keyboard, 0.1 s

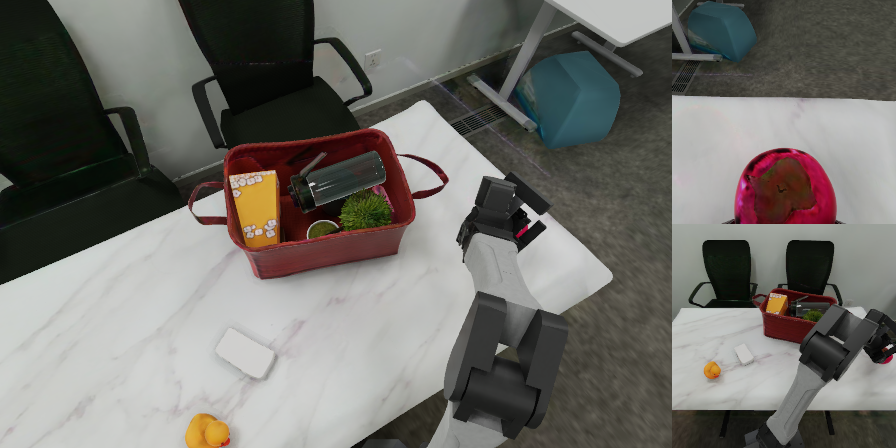R 364 705 393, 70 55 46, 56 -1 -83, 73. Camera 775, 0 86 51, 100 0 0

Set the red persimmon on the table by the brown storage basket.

> a10 r1 s10 q1 x4
